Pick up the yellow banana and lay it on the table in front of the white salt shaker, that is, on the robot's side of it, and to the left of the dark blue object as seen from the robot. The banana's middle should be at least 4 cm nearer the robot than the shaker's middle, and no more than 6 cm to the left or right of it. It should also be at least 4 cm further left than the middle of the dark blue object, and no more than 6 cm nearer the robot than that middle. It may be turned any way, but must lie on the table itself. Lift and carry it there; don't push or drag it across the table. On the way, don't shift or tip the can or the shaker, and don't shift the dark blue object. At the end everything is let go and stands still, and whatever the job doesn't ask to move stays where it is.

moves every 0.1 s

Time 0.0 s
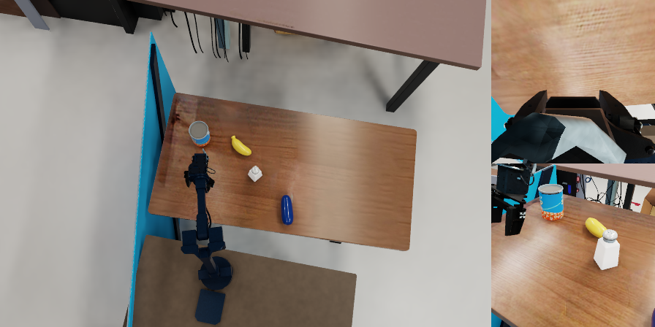C575 R457805312485594471405495531056

R508500509502492500500
R516498521508485501500
R522500527508483500500
R523499528508484500500
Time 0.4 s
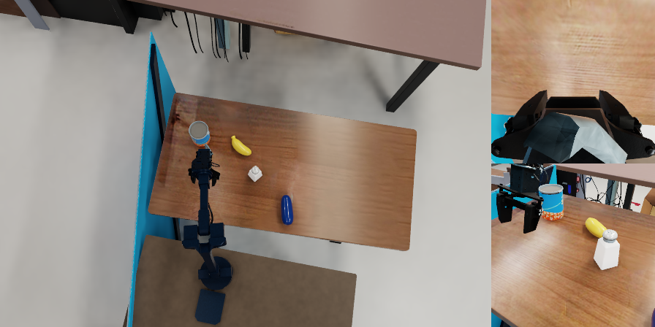C575 R462806318490596474401492509056

R523499528508483500500
R523498527508483500500
R523498527508483500500
R524499528508484500500
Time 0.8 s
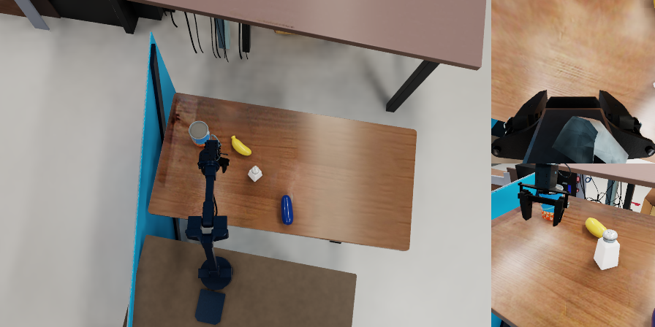C575 R470806327494598479402490481056

R524499527508484500500
R524498527509483500500
R524498528509483500500
R524498527508484499500
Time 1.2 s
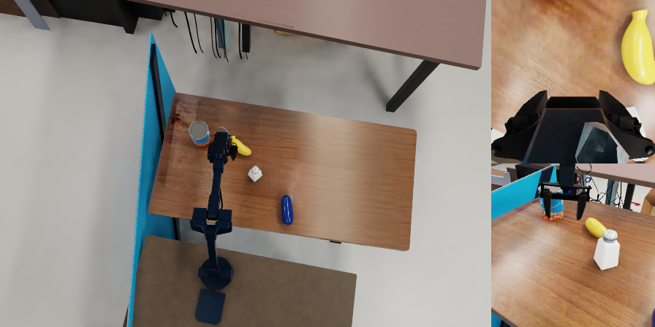C575 R478806336497599486411491455056

R516499518506492499500
R514499516506493500500
R514498518506489500500
R515498518506491500500
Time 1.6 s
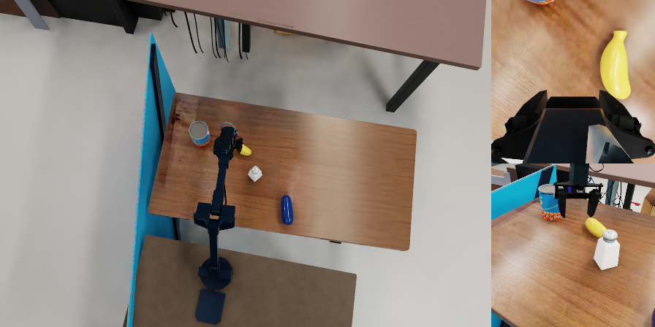C575 R483807341498599489419492442056

R511498514505494500500
R509499511505495499500
R508499511506495499500
R508499512505495500500
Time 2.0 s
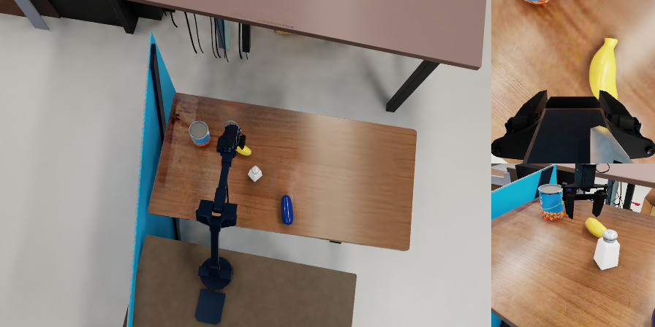C575 R486808343498600492425493434056

R509499511505495500500
R508499510505496500500
R508499510505496499500
R507498510505496499500
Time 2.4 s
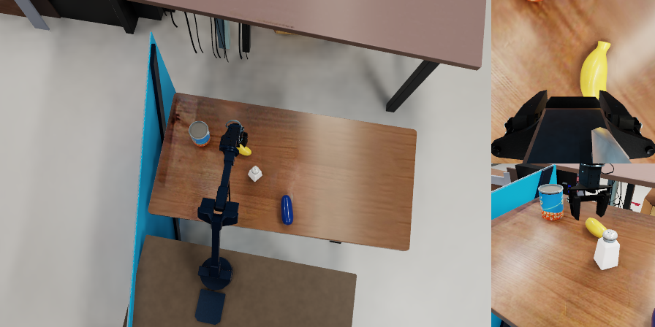C575 R488809345499600493430494429056

R504497508504498500500
R504496507504500500500
R503496506504501499500
R503496506504501499500
R502496505504501500500
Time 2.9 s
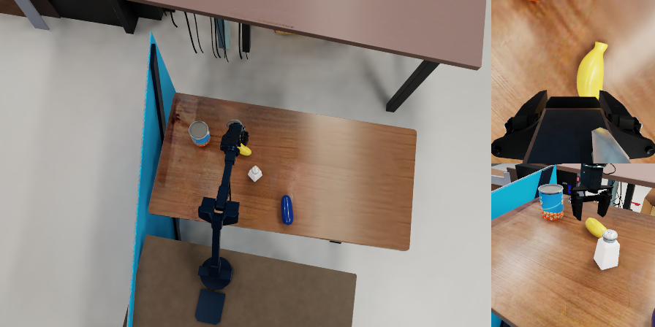C575 R489809346499600494431495428056

R502496505504501500500
R502497504
R502497502
R501498501
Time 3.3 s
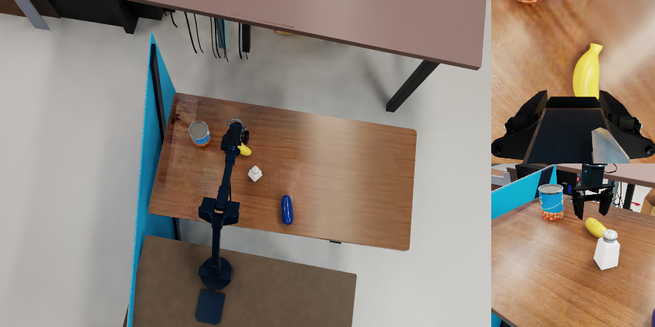C575 R489809347499600497430497428056

R501498501
hold
hold
R503506504
R507514507
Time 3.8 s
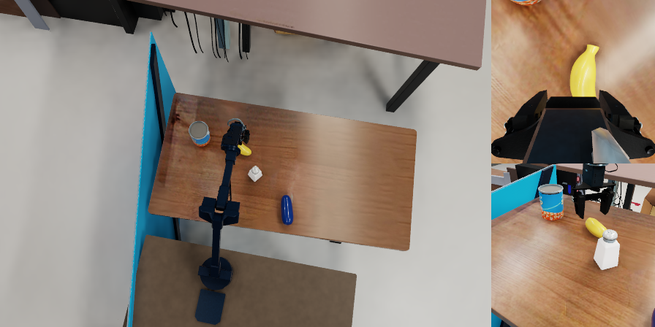C575 R490809348499600498430498428056

R505522505
R503528500
R500525499
R499523497
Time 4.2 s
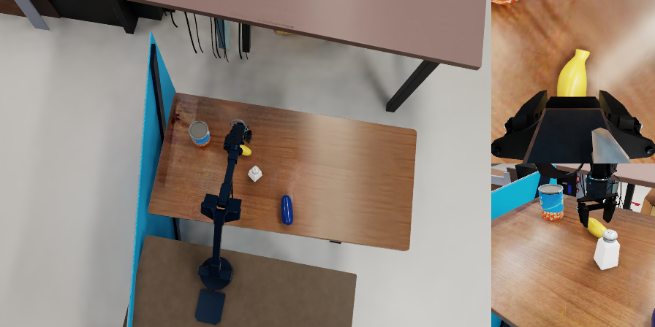C575 R492816351500600501430501429056

R499517497497499500493
R499509497498499500493
R499505497498499500486
R499504497498499501486
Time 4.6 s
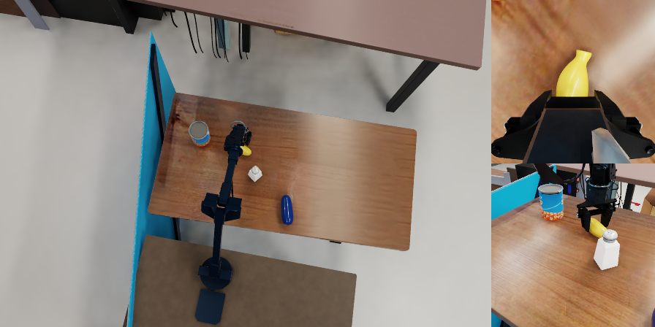C575 R492818351500600500430500429042

R499503497498499501486
R499503497498500500486
R499503498499500500486
R498503498499500501493
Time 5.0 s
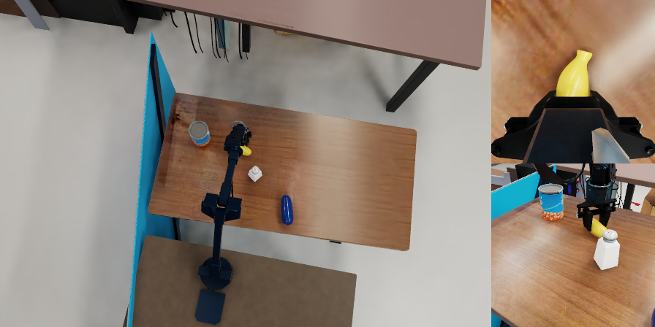C575 R492818351500600500430500428035

R499503498499500500493
R500490498499500500493
R500479498
R501465497
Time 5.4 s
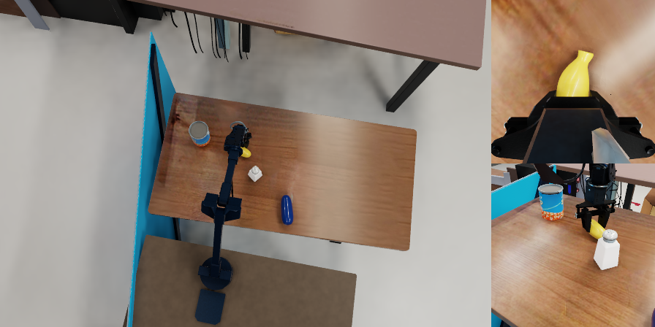C575 R491818348499600495430496429035

R501456495
R502464499504500499490
R502481502504500499490
R502493502
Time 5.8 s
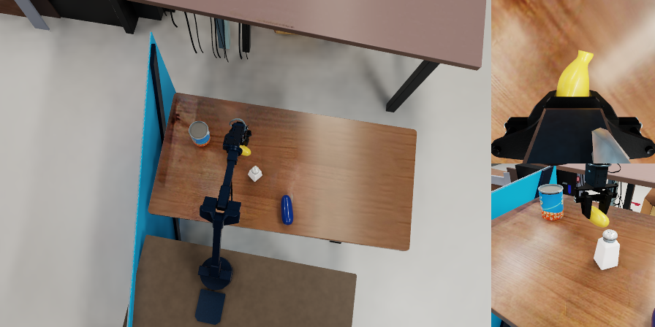C575 R491808347499600497430497429035

R502494503
R501494502
R501494502
R501496502
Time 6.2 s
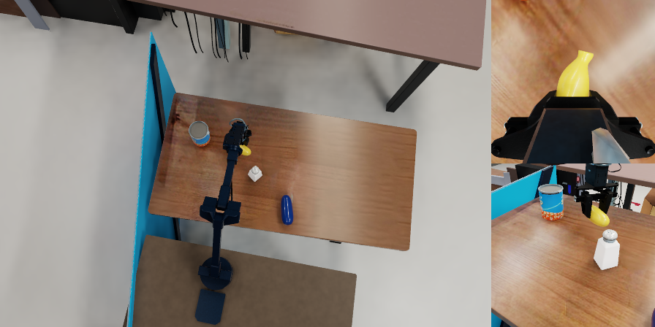C575 R491808348499600497430497429035

R501497501
R501498501
hold
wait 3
R491499489
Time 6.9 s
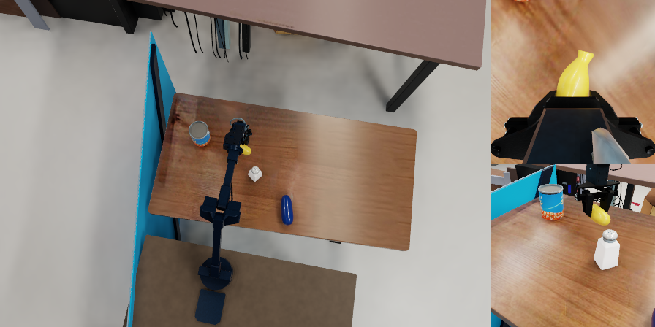C575 R491807347499600497430497429035

R482500478
R478499471
R477498471
R477499470
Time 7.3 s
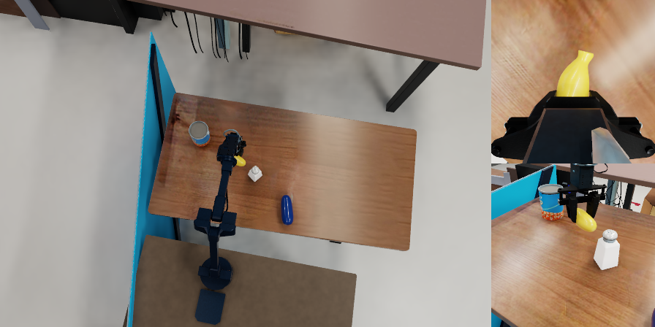C575 R486807336499600496430497429035

R478499469
R482499467
R485498467
R492499466
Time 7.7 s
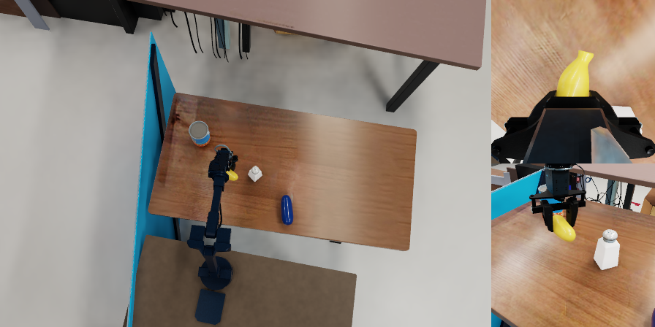C575 R480806323499600496430497429035

R498500465
R509500467
R517500471
R525501475
